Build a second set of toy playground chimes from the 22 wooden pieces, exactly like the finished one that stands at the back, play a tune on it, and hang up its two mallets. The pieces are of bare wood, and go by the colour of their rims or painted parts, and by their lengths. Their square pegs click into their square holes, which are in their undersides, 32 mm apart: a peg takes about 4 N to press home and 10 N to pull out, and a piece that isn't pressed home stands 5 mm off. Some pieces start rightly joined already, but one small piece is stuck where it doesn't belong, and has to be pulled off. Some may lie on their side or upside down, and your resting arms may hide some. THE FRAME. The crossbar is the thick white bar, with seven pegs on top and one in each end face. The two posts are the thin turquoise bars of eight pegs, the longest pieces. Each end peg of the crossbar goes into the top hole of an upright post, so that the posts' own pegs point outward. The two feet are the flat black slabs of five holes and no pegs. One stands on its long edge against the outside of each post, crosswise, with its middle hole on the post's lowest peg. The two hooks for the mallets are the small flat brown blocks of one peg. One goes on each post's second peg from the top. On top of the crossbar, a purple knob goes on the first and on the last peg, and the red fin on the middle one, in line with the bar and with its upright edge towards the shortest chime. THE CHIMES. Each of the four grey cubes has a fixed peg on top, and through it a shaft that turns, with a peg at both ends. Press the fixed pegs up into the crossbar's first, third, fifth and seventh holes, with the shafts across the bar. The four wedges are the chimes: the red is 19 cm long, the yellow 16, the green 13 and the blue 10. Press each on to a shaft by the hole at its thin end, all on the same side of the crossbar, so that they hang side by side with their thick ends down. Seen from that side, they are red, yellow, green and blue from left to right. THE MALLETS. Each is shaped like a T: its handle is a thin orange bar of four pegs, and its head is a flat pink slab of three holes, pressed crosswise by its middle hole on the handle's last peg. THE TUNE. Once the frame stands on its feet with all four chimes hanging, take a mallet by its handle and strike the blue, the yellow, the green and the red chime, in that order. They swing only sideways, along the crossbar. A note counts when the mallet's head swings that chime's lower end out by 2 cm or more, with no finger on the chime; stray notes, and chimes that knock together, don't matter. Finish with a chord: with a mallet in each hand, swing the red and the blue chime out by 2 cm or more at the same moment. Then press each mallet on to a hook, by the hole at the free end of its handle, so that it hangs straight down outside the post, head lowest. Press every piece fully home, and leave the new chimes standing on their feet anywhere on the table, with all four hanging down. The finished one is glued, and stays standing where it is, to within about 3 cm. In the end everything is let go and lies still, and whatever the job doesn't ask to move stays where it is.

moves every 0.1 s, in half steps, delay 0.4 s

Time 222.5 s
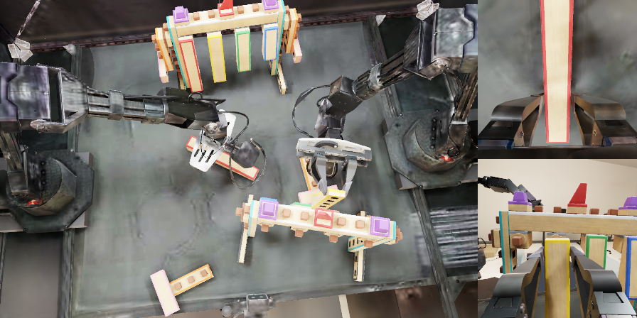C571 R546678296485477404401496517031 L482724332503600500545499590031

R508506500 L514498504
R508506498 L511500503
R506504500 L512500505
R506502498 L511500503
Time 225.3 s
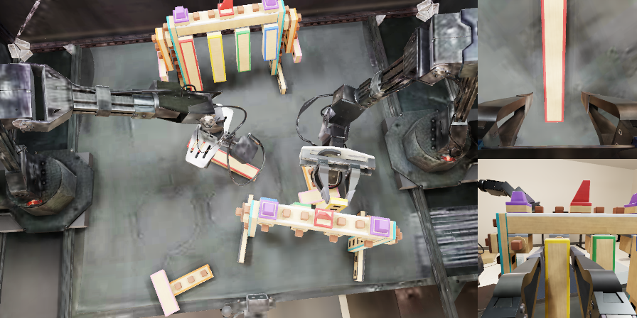C571 R547678292483475405402499518031 L482714331505600498543499590063

L563364432494496475500
L564366430494494475500
L567368427492494475500
L570374422492494475500
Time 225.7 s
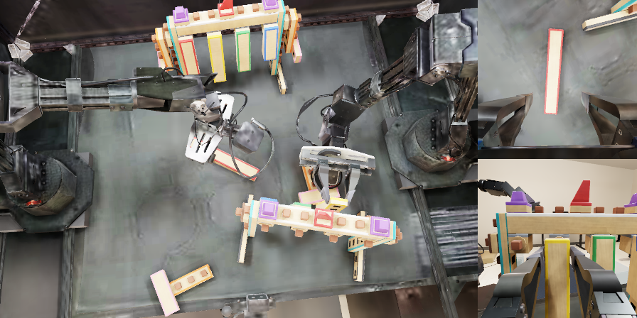C571 R547678292483475405402499518031 L488693326519598496537497593063

L571376419492496473500
L578386413492496473500
L581398410494494475500
L589412403493492471500
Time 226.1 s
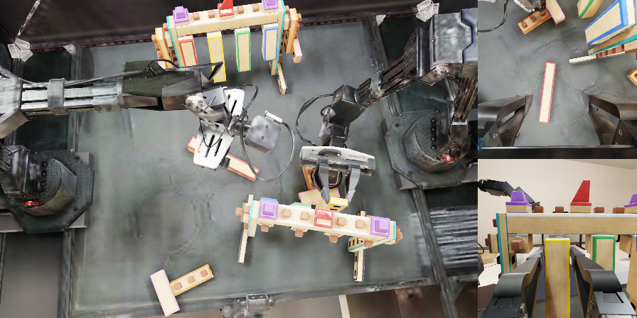C571 R547678292483475405402499518031 L498671315532594493532496595063

L594422398492492469500
L600464398491492465500
L601502402490490461500
L585544423491492465500
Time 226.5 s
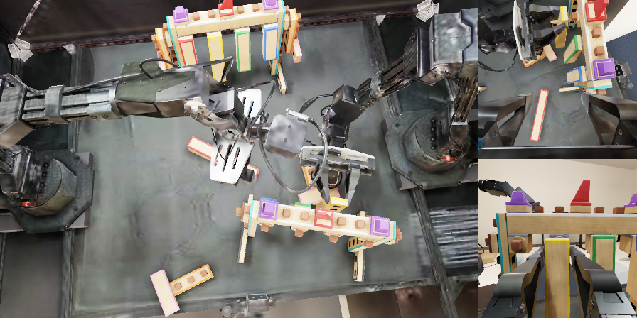C571 R547678292483475405402499518031 L511651302547588491526496597063

L564570444494494473500
L548582466497496484500
L542578474498498488500
L526552482500500494500
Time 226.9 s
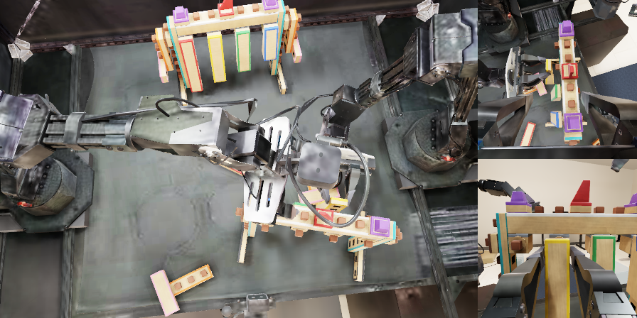C571 R547678292483475405402499518031 L526645286564576490518498598063

L514526485
L506510486
L504510486
L503510484
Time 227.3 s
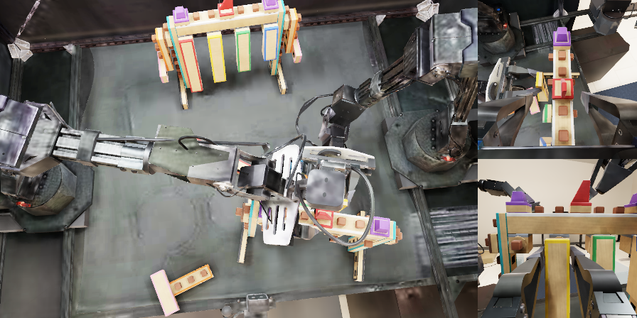C571 R547678292483475405402499518031 L534657282572568490514499599063

L504510486
L503506489
L502500493
L501498497
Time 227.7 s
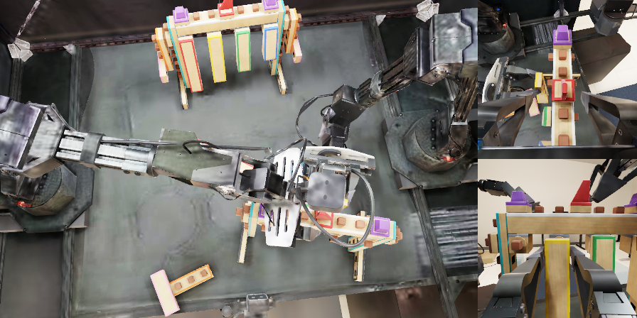C571 R547678292483475405402499518031 L535658282573568491514499599063

hold
L503496501
L503496501
L503496501
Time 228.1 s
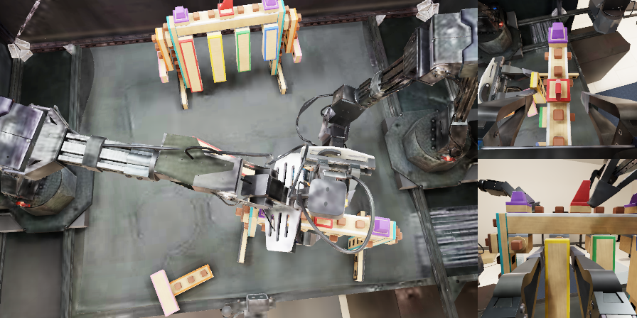C571 R547678292483475405402499518031 L535660280573568490515498599063

L502494499
L502494499
hold
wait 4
L506508498
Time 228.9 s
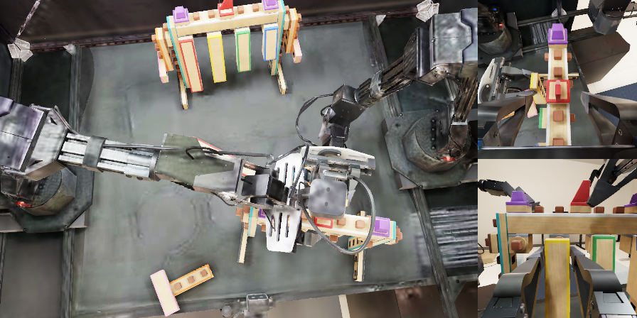C571 R547678292483475405402499518031 L535659280573568490515498599063

L512512498
L520524498
L526528496
L526526496
L523520499
L516512499
L508504500497500499488
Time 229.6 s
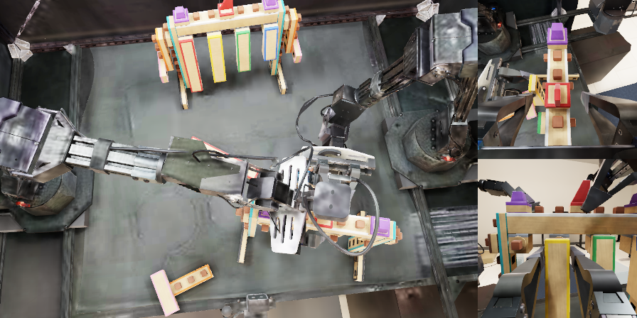C571 R547678292483475405402499518031 L538662280573568490515498599063

L503502503500500500488
L501498504500500500492
L501498504
L501500504
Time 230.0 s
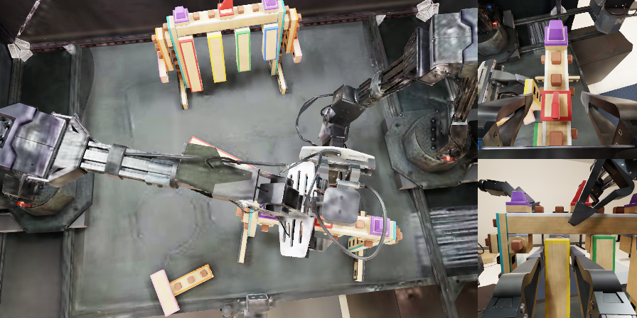C571 R547678292483475405402499518031 L541666279573568490515499599061

L501498504
L500502506
L502500506500500500489
L501498504500500500489
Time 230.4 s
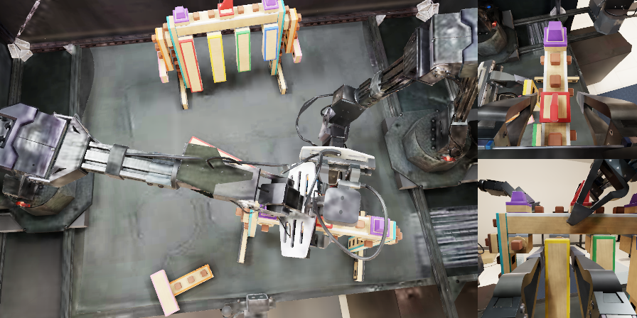C571 R547678292483475405402499518031 L541665278573568490515499599052

L500500500500500500493
hold
hold
hold
hold
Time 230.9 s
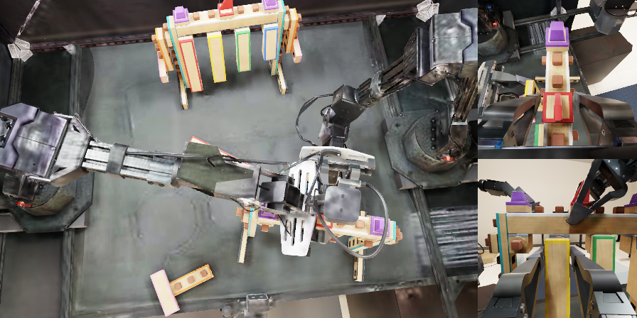C571 R547678292483475405402499518031 L541665279573568490515499599042

L500500500500500500460
L499500498500500500460
L500500500500500500470
L499500498500500500470
L500498500499500498470
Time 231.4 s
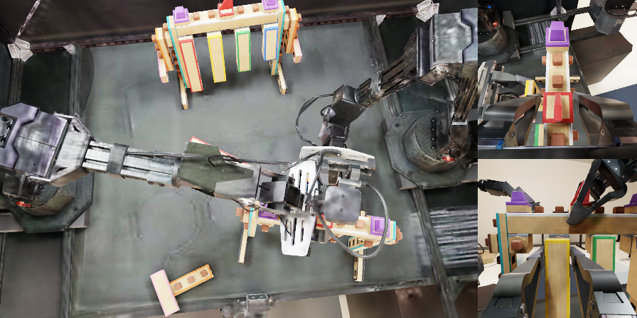C571 R547678292483475405402499518031 L541665279573568490515499599036

L497506499500500500490
L497512499501500502490
L496516501
L497522503502498506490
L494528502500498506490
L494530500500500508490
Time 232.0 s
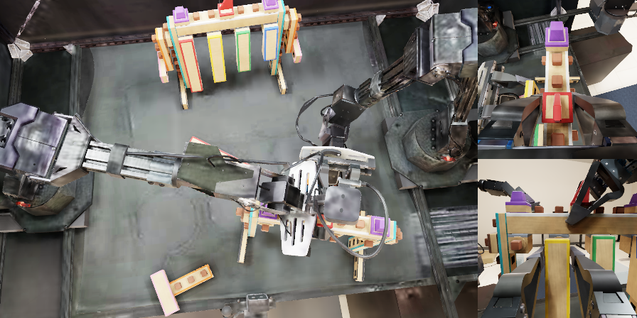C571 R547678292483475405402499518031 L542665279573568490515499599031

L494530502500500508490
L494528502502500508490
L495530504502500508490
L494528502502500506490
L494528502502500506490
L494530502500500508490
L494530502500500508490
L494526502500500506490
L494528502502500508490
L495530504502500508490
R498498494 L495528504502500508490
R499498490497502499490 L495528504502500506490
R501498489 L495528504502500506490
R504500492 L495528504502500508490
L495530506502500508490
L495528504502500508490
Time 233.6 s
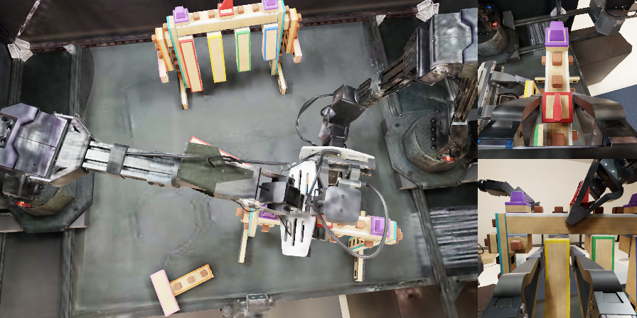C571 R547678292482475405402499518031 L542665279573568490515499599031

L495528504502500508490
L495530504502500508490
L495528506502500506490
L494528502502500506490
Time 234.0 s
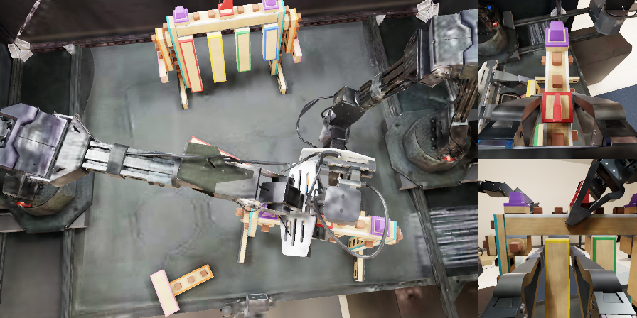C571 R547678291482474405402500519031 L542665279573568490515499599031

L494530502500500508490
L494530502502500508490
R497500499 L495528504502500508490
R497500497 L494530502502500508490
R498500494 L494528502502500506490
R496500493 L496528501502500506490
R496500493 L494528502502500508490
R492500494 L494530502502500508490
R494500495 L494526502502500506490
R496500493 L495528504502500508490
R495502491 L495530504502500508490
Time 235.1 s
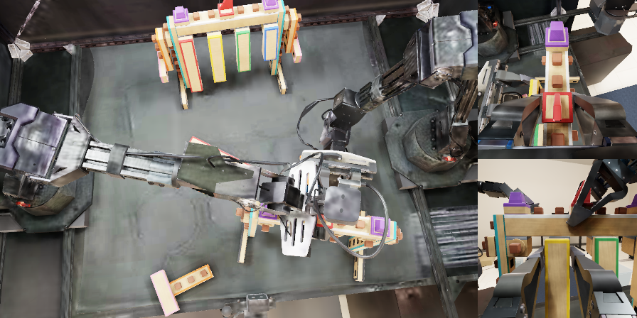C571 R547678290482474405402500519031 L542665279573568490515499599031

R495500489 L495528504502500508490
R497500490 L495528506502498506490
R497500490 L495528506502498506490
R501500491 L495528506500500508490
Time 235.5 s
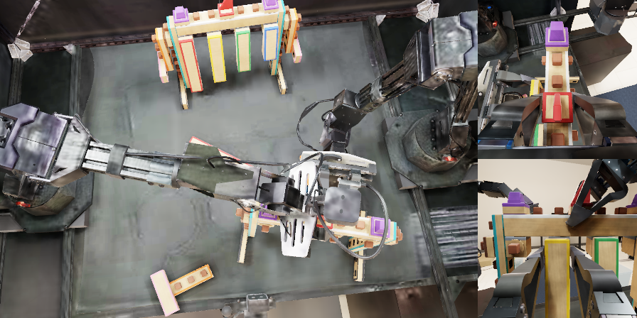C571 R547678290481474405402500519031 L542665279573568490515499599031

R501500496 L495530506500500508490
L495528506500498508490
L495528506502500508490
L495528504502500506490
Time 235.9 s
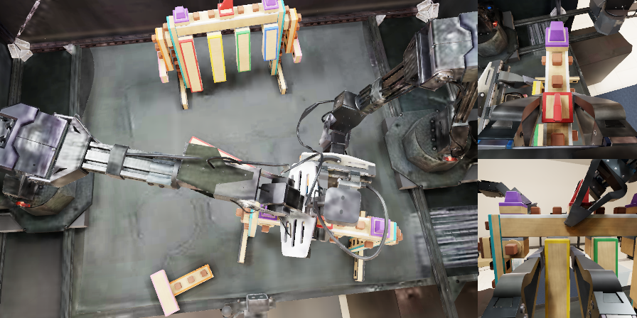C571 R546678289480474405402500520031 L542665279573568490515499599031

L495526504500498506490
L495526504500498506490
L495526504502500506490
L495526504502500506490
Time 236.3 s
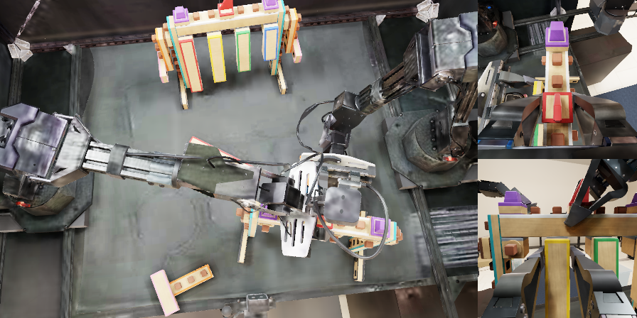C571 R546678289481474405402501520031 L542665279573568490515499599031

L493526504502500508490
R501500497 L494526508500498508490
R505500494500498500490 L497526509500498506490
R506500492 L499526525502496506490
R507500489500496500490 L501528544502492508490
R510500484 L504528560502490508490
R511502482500494500490 L506526574504488507490
R511502480500494500490 L508528586504486507490
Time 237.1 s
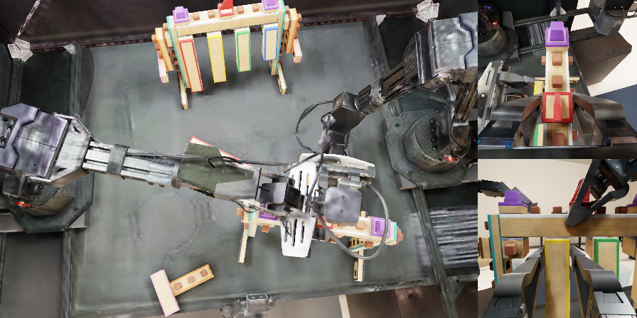C571 R546678288481474405402500519031 L542665279573568490515499599031

R514502477502492499490 L508528600504482507490
R515502481502492499490 L507528596504484507490
R515502481502492499490 L509526596504484507490
R515500481500492500490 L509528596504484507490
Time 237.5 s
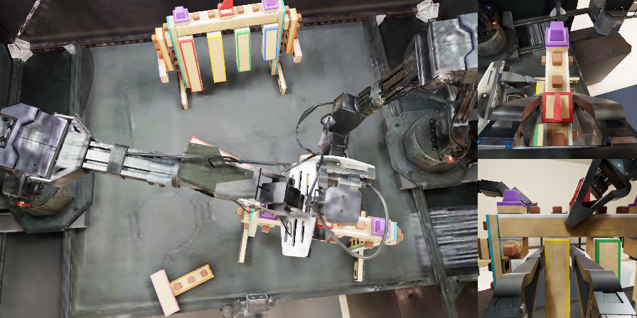C571 R546678287481474405402500519031 L542665279573568489515499599031

R515500481500492500490 L507528596504484507490
R509500489501496502490 L502526554504490507490
R505500494500498500490 L496528514502498508490
R500500500500500500490 L494526508502498506490
R496500508500502500490 L494528502502500508490
R496498508 L493528498502500508490
R495498510500504500490 L492526496502502506490
R495498510 L492528496502502508490
R495500510 L493528498502500508490
R496498508 L493528498502500508490
R497498509 L493530498502500508490
R496500508 L493528498502500508490
R496500508 L494526500502500506490
R496498508 L493528498502502508490
R498498507 L493526498502502506490
R498500507 L492526496502502506490
R497498505 L492524496502502506490
R495500506 L492526496502500506490
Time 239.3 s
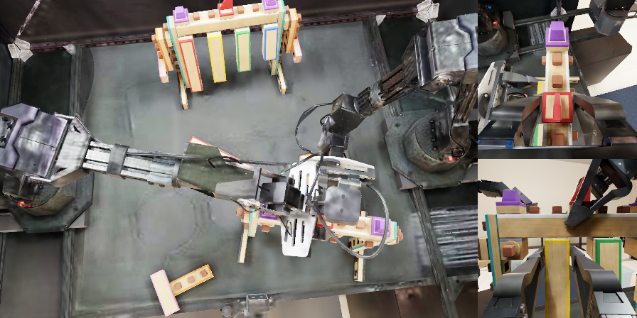C571 R546678287482474405402501519031 L542666279573568490515499599031

R499500503 L494526502502500508490
R500500500500500500490 L495528504502500508490
R502498499500500500519 L495530504502500508490
R504498499500500500519 L494532502502500508490
R504500499500500500517 L493536504502500508490
R506500494 L492540502501500510490
R511506515 L492544502504500511490
R514512538 L490546503502500512490
R512518551509490503500 L491542505503500510490
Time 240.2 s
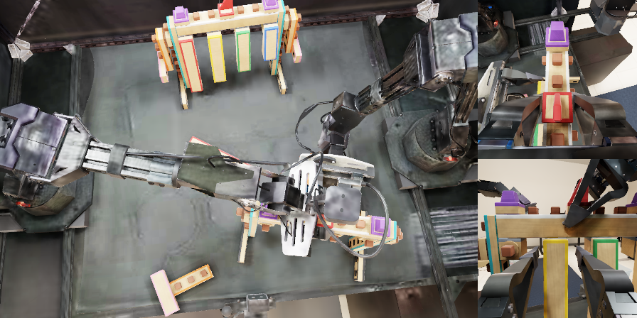C571 R545678288480474405402501520048 L542665279573568490514499599031

R509524550518484509500 L492542502503500510490
R492532542534472517500 L492544502504500511490
R477536541547464523500 L492544502504500511490
R455544545559458530514 L492542502503500510490
